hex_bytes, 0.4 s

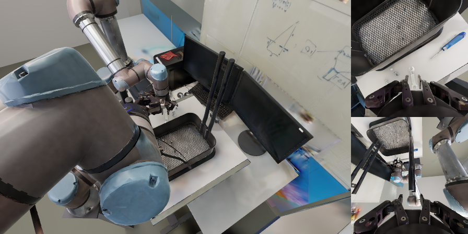R -121 351 306, -26 46 85, -96 0 -29, 55. L -57 854 651, 7 100 -3, -99 7 7, 30. Camera 941, 0 81 58, 100 0 0

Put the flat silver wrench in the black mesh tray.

8047FE8018008008005FF7FF7FA7F87E981B7B8A72
